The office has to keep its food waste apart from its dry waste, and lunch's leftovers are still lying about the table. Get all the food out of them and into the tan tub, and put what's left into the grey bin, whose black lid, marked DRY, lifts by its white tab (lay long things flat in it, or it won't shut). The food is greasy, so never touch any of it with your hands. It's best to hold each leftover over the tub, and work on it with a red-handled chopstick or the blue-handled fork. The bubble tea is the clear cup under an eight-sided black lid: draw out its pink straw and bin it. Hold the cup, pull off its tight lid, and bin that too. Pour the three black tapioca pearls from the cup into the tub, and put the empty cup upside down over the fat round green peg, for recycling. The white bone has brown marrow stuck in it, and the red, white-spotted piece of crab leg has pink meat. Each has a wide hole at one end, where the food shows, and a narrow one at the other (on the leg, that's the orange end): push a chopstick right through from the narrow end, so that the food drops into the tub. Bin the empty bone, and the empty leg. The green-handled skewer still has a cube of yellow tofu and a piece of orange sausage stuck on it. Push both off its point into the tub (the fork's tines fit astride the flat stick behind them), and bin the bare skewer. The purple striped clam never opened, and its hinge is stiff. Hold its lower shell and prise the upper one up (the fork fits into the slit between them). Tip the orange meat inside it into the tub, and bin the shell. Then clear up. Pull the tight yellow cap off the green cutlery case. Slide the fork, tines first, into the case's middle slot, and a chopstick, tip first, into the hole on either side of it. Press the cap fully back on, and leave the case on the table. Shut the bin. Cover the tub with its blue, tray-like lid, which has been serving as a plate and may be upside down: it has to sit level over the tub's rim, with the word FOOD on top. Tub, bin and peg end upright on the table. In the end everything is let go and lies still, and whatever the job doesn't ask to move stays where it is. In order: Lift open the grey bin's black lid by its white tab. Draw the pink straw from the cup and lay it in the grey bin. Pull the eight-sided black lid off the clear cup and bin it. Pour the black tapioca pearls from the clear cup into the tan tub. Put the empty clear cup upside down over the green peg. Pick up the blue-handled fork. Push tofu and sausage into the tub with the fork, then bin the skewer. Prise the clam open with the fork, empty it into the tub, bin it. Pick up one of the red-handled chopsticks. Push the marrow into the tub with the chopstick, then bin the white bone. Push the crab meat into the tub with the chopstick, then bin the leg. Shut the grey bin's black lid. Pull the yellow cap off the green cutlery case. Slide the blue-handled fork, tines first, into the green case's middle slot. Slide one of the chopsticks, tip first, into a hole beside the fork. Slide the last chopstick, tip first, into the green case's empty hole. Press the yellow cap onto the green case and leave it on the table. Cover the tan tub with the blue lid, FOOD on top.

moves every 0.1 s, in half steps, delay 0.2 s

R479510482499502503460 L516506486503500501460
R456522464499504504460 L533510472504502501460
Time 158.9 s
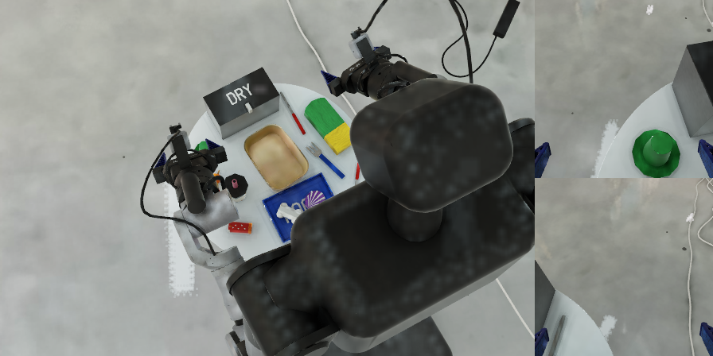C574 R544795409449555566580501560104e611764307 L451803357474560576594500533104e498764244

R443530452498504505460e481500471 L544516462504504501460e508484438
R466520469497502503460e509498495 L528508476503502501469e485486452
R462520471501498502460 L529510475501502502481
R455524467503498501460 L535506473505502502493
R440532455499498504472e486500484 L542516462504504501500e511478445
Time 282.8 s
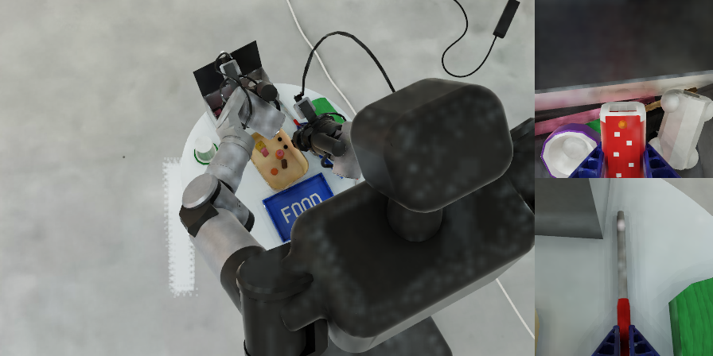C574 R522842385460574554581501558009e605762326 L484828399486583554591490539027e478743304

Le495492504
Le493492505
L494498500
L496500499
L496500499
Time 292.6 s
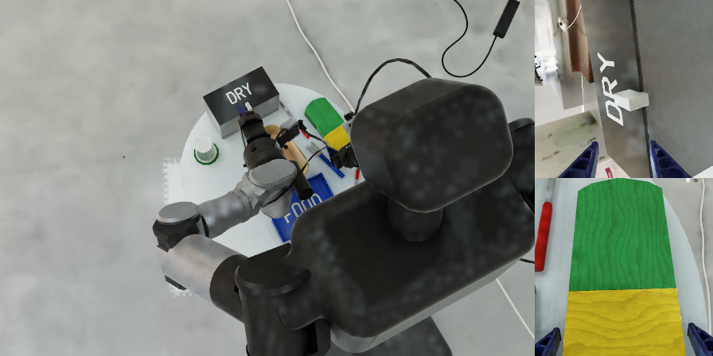C574 R549842376456567560581500558087e631757316 L484813383474550582515587452037e462744290

R500500500500500500460 L500500500500500500509
R500500500500500500460 L500500500500500500509
R500500500500500500460 L500500500500500500505
R500500500500500500460
R500500500500500500460
R500500500500500500460
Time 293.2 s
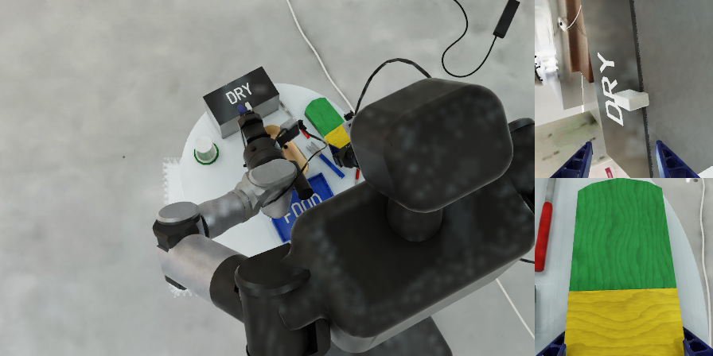C574 R549842376456567560581500558070e631757316 L484813383474550582515587452046e462744290

R500488500 L504494492
R500474500 L507488485
R497464491500498500490 L507488483496508495500
R495462479498496501490 L506492485492514490500
R486460460496492501490 L500492487489520487500
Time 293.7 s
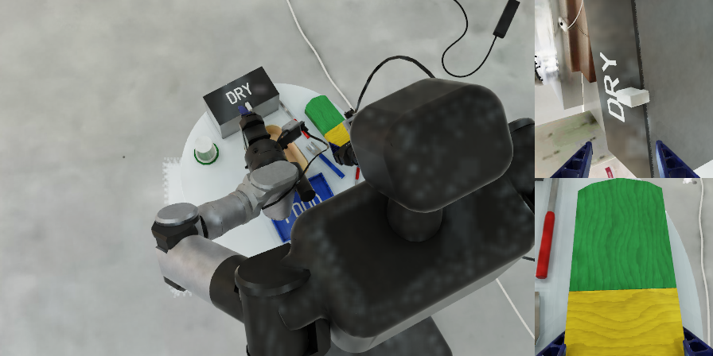C574 R549837376456566561581500559070e633755317 L485811380477552582515586451046e459742288

R481456452494490502490 L502494487488526485500
R474456443491488503490 L495494485491528486500
R472456444491488503490 L496496482493528486500
R477468459494490502490 L495498485494520489500
R467468467492488503490 L492498484498520488500
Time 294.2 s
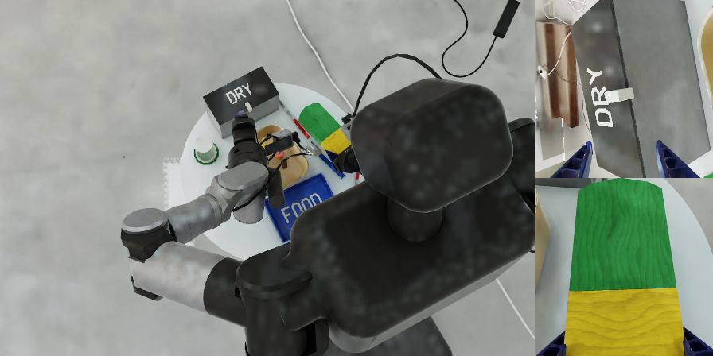C574 R544827365450569552576505565070e637753318 L486811376503560580513579440046e448732283

R458466464491484503490 L497498478501526485500
R464470475495486504490 L485500482501516491500
R461478484491484503490 L486500477506518492500
R447480489487480505490 L490496470511528488500
R429474503487476506490e467496571 L477504457513526489500
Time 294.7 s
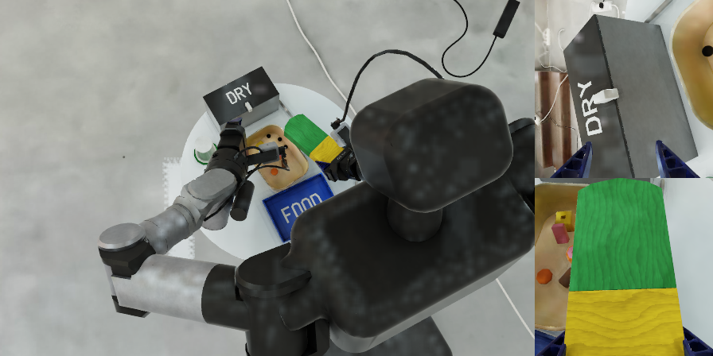C574 R535821357443572540567513573070e636752325 L487809372525557578509579439046e443729272

R428482506487474505490 L482500462516524490500
R458486514495486504490 L480504473509510495500
R460486512495486504490 L474500473516506497500
R446486502486480503490 L491496463526518495500
R455482511493486505490 L483504470514506493500
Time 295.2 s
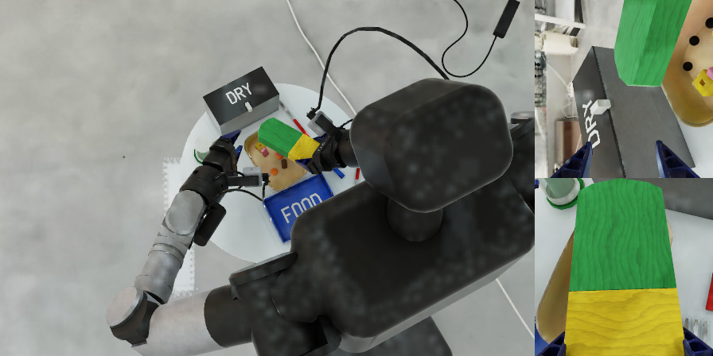C574 R519816357434573519551525582070e628749342 L486808362548542577500588452046e452743251

R459482510495486504490 L483502474516504497500e530520483
R449482499488480502490 L498496465527514499500e537526489
R456478509493486505490 L493506468515508499500
R488492508 L504512511
R504504499 L519512538
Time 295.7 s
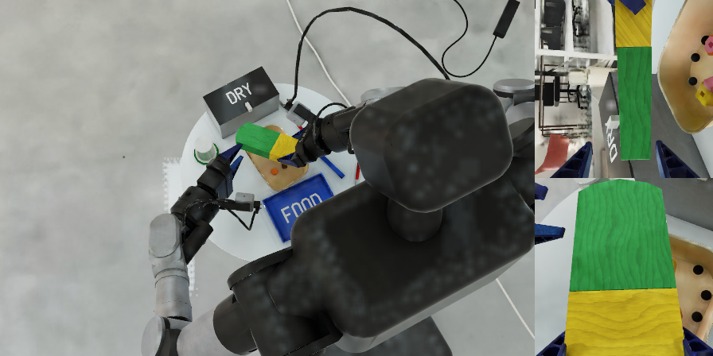C574 R508811358430571505539533586070e621745352 L485809355555529578499594466046e463752246

L526512540
L512508521
L510508518
L511510519
L514508521
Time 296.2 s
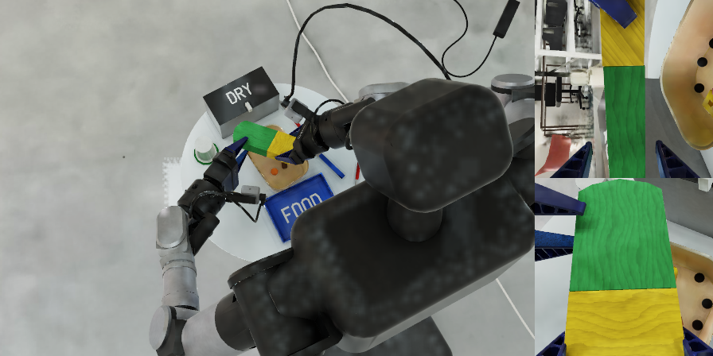C574 R508812358430571505539533586070e620745354 L489811362554530578499594466046e465754250

L510506516
L508506512
L506506511
L506504511
L506504511
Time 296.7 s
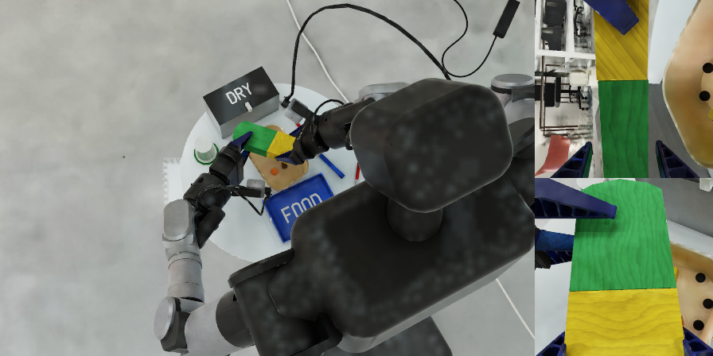C574 R508812358430571505539533586070e620745354 L492813366555529578499594466046e466756254

L506504511
L502504506
hold
hold
hold
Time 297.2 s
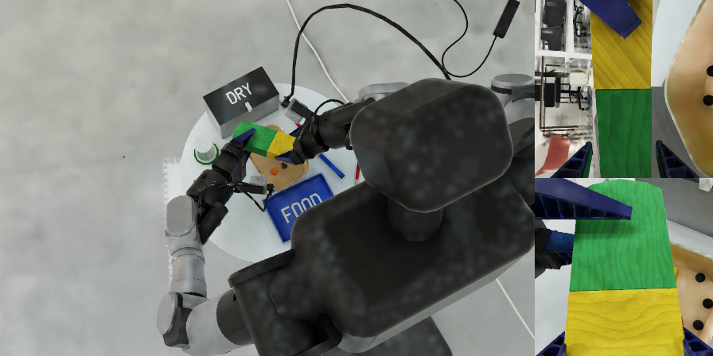C574 R508812358430571505539533586070e620745354 L493813367555529578499594466046e467756256

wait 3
L501500502500500500460
L500500500500500500460
L500500500500500500468
L500500500500500500477
L500500500500500500477
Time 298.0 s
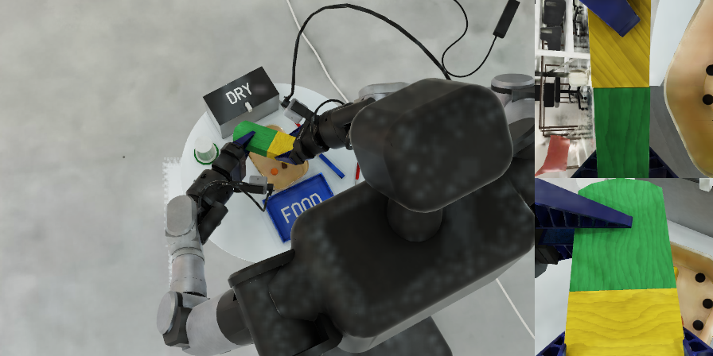C574 R508812358430571505539533586070e621744354 L493813368555530578499594466024e467756256

L500500500500500500477
R518498492
R535494486
R544496480 L494502500
R544496480 L494502500
R547516503508510497490
R551534525513520495490
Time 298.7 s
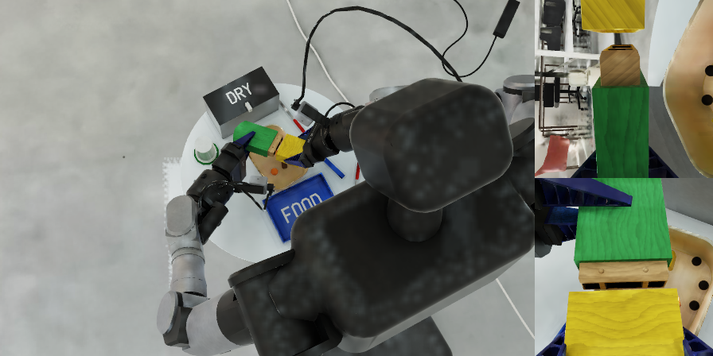C574 R516811355430571505539533586070e627744350 L493814367554530578499594465024e467756256

R548540523511522494490
R548540523511522494490
R552542527511524494490
R551544525511522494490
R550542527511522494490
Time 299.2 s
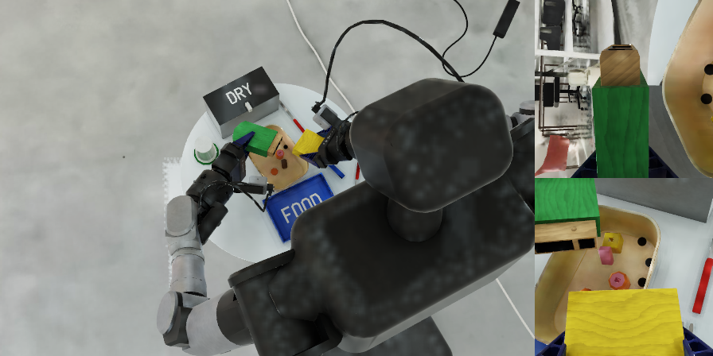C574 R528819363435571527555520581070e634748338 L493814367554530578499594465024e467756256

R552544528513524495490
R549542525511524496490e502524425
R552544522511524494490
R552542528511524494490
R548542523509520495490
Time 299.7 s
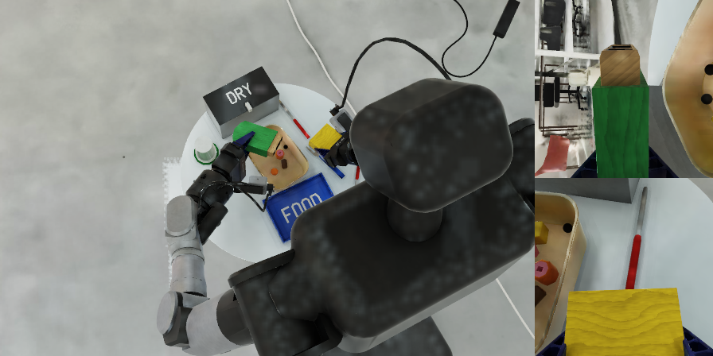C574 R539828371445569547571508570070e636753323 L493814367554530578499594465024e467756256

R530526513505512496490
R523526507503510497490
R523526511506510498490
R523528507503510497490
R521524505503508497490
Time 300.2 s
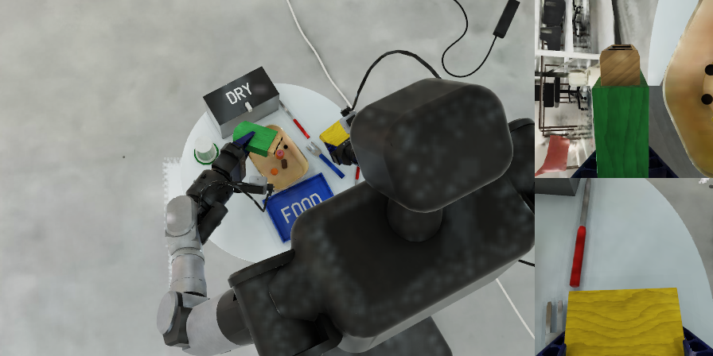C574 R546835375453566558579502562070e633756313 L493814367555530578499594465024e467756256

R514516504
R511516500
R506514500
R504516499
R504516501
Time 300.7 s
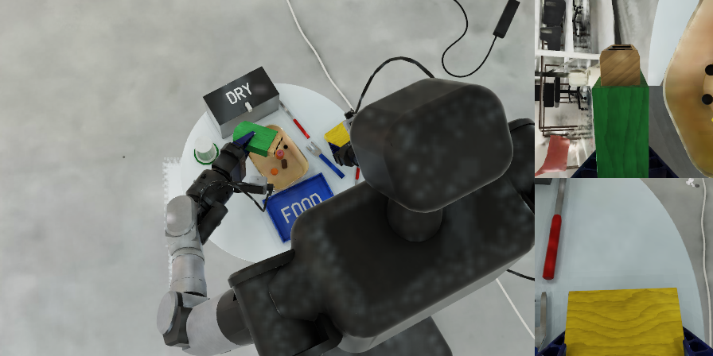C574 R549839376455566560581501559070e631757309 L493814367555530578499594465024e467756256

R504516501
R503512501e490504489
R501506502e492504488
R506504498
R506504498
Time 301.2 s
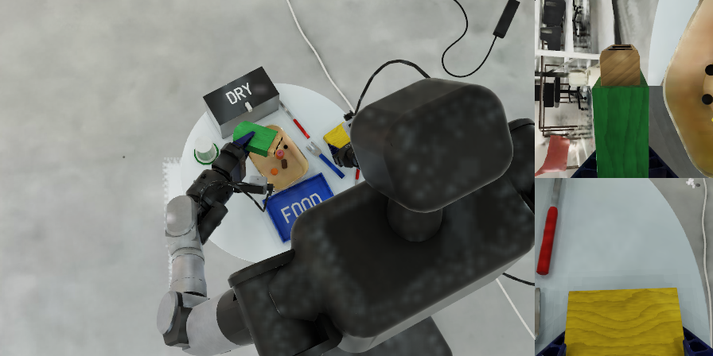C574 R548841377455566561580500559070e629758308 L493814367555530578499594465024e467756256

R503504497
R503502497
R504502499
R504504499
R504504499
R504502499
hold
R504502499
R504504499
R504504499
R504502499
hold
R504502499
R504504499
R504504499
R504502499
hold
hold
R504502499
R504502499
R504502499
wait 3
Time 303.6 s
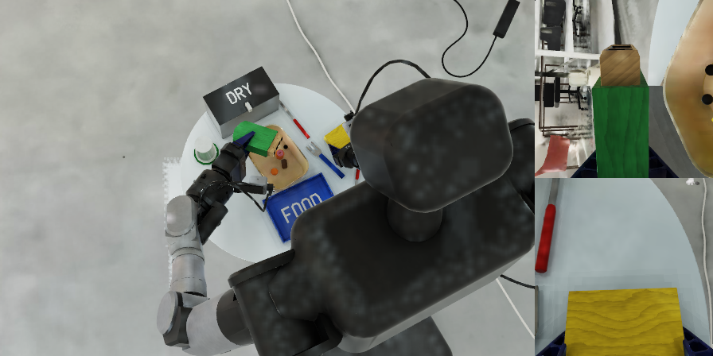C574 R549842376455566560581500559070e629758308 L493814367555530578499594465024e467756256

hold
R500500500500502500521
R500500500500502500521
R500502500500500500518
hold
hold
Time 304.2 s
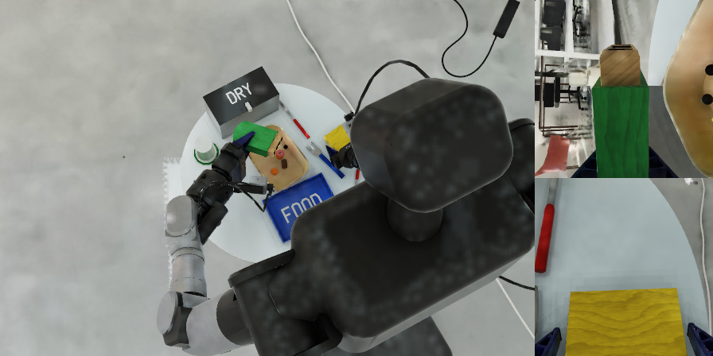C574 R549842376456566561581500559089e629758307 L493814367555530578499594465024e467756256

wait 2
R501482497
R502466495
R502462474500496500500
R500466458500494500500
R500476439501492502500
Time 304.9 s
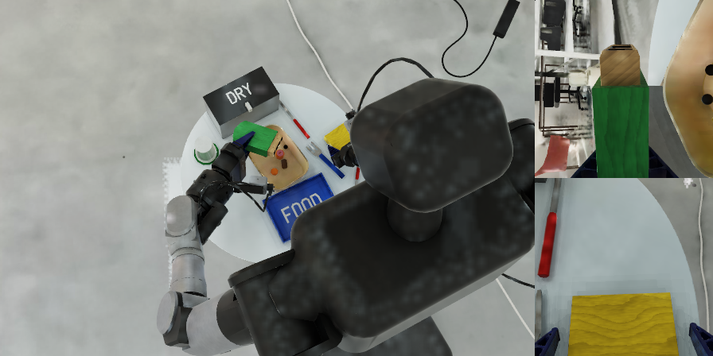C574 R549836375455566561580500559089e632756306 L493814367555530578499594465024e467756256

R499480430501490502500
R500490439498492501500
R499490449498492501500
R498490452501492502500
R499492454500492500500e507488464
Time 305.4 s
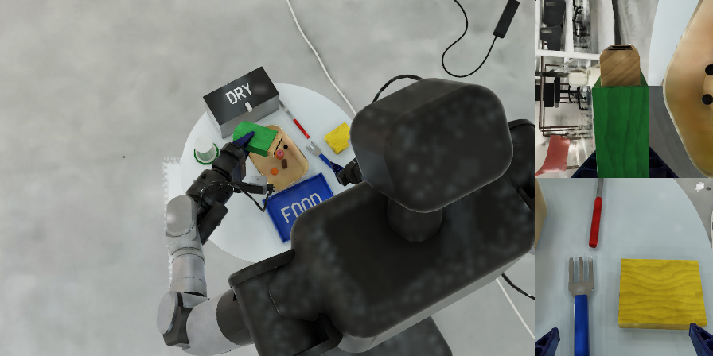C574 R549832361451565558576500565089e637753298 L493814367555530578499594465024e467756256

R497496461
R499496479
R498500482501498502500
R495502480
R499504479498496501500
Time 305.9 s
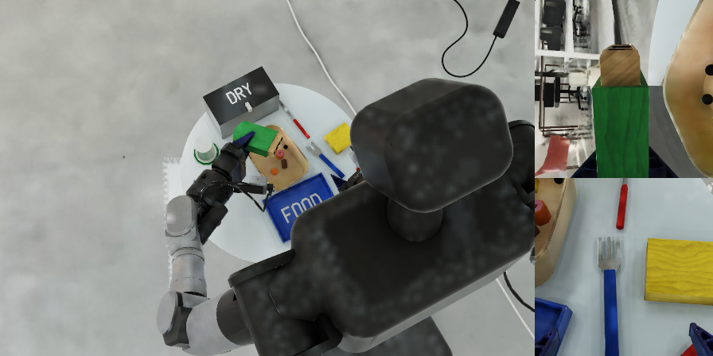C574 R549830354448564556573500568089e638750293 L493814367555530578499594466024e467756256

R500502487e508498510 Le500500500
R499502492
R495506498
R496512499
R496512501
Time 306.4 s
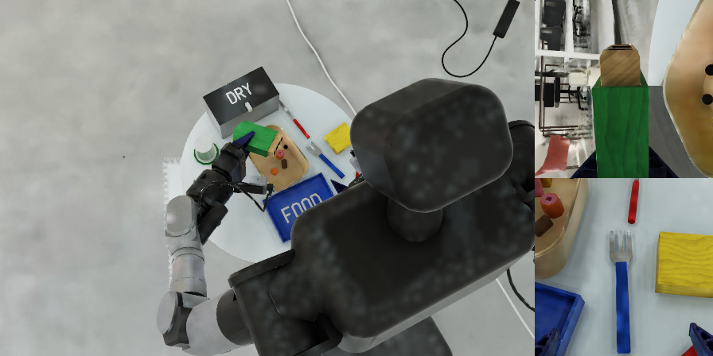C574 R549832350447565555572500569089e638750292 L493814367555530578499594466024e467756256

R497506503
hold
hold
hold
hold
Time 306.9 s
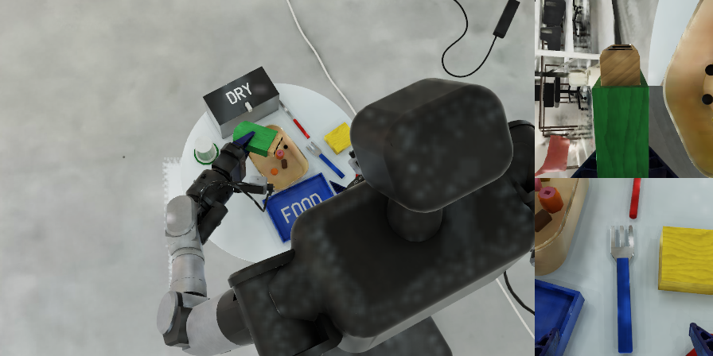C574 R548833351447565555572500570089e637751292 L493814367555530578499594466024e467756256

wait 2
R498504501500500500460
R498510501500500500460
R497510503502500499460
R497510503502500499468
R497510503500500500480
R499512503500500500492
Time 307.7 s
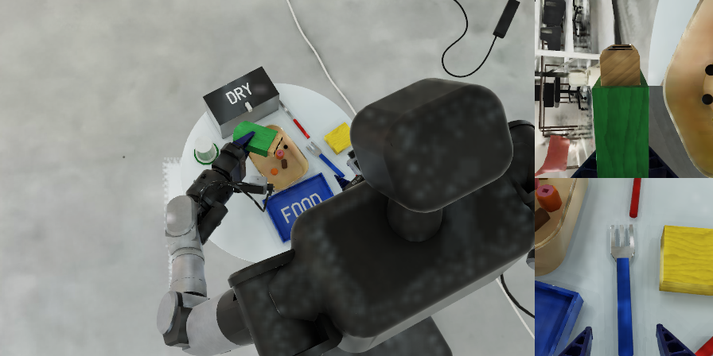C574 R548835351447564555572500569033e636752292 L493814367555530578499594466024e467756256

R498516505
R495520504
R497512503
R499510503
R499512504
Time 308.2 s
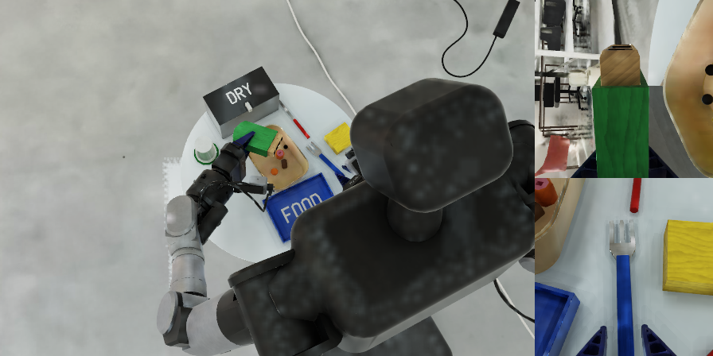C574 R547838352447564555572500569025e633753292 L493814367555530578499594466024e467756256

R497514503
R497512503
R497512503
R499512503
R498508501
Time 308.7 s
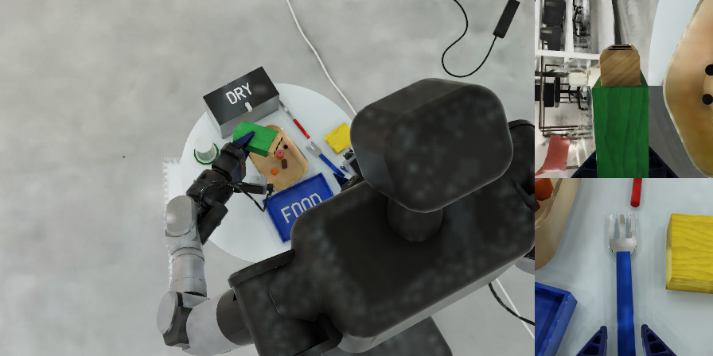C574 R546842353447564555572500569025e631754292 L493814367555530578499594466024e467756256

hold
hold
hold
hold
R500500500500500500474
R500500500500500500474
